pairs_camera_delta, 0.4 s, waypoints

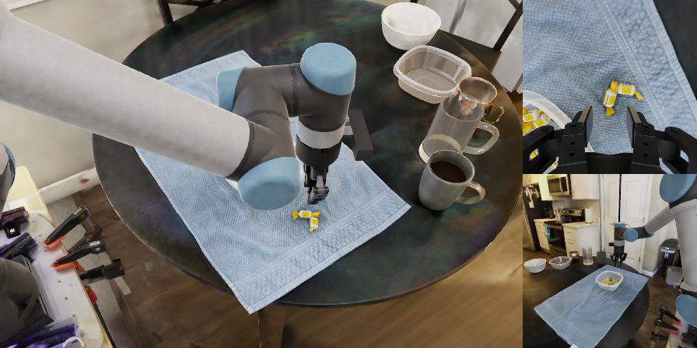R 95 28 825, 1 62 79, 8 79 -61, 33. Camera 768, 0 -62 -79

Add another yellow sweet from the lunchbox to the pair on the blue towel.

position x=-72 y=-69 z=+69 rotation rx=-0.1 ry=-16.7 rz=-21.4 grip=+1
